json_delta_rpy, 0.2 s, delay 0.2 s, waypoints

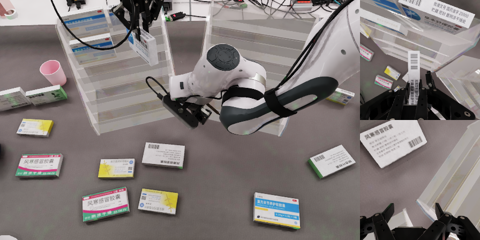R 448 15 68, 21 27 -94, 57 74 34, 88. L 517 117 344, -15 3 -99, 57 -81 -11, 22. Camera -23 2 799, 52 3 -86, 0 -100 -4

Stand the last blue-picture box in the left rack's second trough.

{"right": {"position": {"x": 0.7, "y": 1.7, "z": -1.5}, "rotation": {"roll": 0.1, "pitch": 0.3, "yaw": -0.2}, "grip": 1.00}, "left": {"position": {"x": 30.0, "y": 5.0, "z": 5.0}, "rotation": {"roll": 2.7, "pitch": -7.9, "yaw": 20.9}}}
